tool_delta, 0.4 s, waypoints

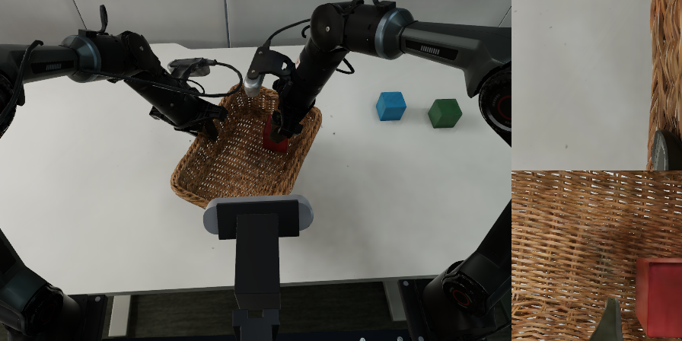R 45 529 447, -30 95 5, 26 3 97, 68. L -91 567 448, 45 89 7, 84 -39 -38, 14. Camera 708, 0 84 54, 100 0 0

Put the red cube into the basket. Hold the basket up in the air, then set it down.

R471486437499499500501 L500500500500500500486
